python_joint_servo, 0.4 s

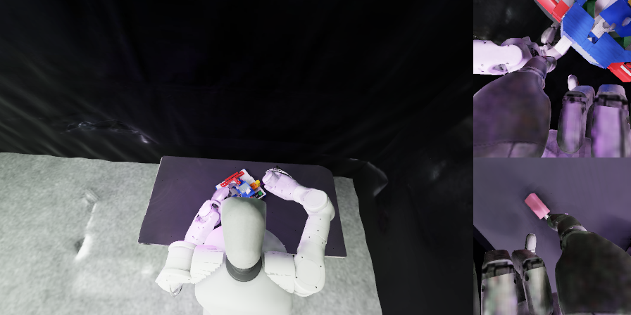R joints 95 -21 -37 67 -96 26 -31, 567 -215 52, 5 -55 -83, -100 -9 0, 30, tips -39 -75 199, -36 -111 197, -18 -75 99, 1 -78 91, 19 -87 80. L joints 0 -20 72 116 -121 7 -17, 419 35 160, 34 -80 -49, 93 38 3, 30, tips -44 77 197, -42 114 197, -17 75 101, 3 76 93, 21 82 84. Camera -86 36 1324, 53 2 -85, 8 -100 2
right.servo_j([1.653, -0.372, -0.638, 1.177, -1.681, 0.459, -0.548])
right.gripper.move(0.030)
right.move_thumb(-0.039, -0.075, 0.199)
right.move_index(-0.036, -0.111, 0.197)
right.move_middle(-0.018, -0.075, 0.099)
right.move_ring(0.001, -0.078, 0.091)
right.move_little(0.019, -0.087, 0.080)
left.servo_j([-0.006, -0.354, 1.249, 2.021, -2.117, 0.118, -0.289])
left.gripper.move(0.030)
left.move_thumb(-0.044, 0.077, 0.197)
left.move_index(-0.042, 0.114, 0.197)
left.move_middle(-0.017, 0.075, 0.101)
left.move_ring(0.003, 0.076, 0.093)
left.move_little(0.021, 0.082, 0.084)

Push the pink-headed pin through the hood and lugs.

right.servo_j([1.612, -0.368, -0.657, 1.122, -1.703, 0.413, -0.522])
right.gripper.move(0.032)
left.gripper.move(0.033)
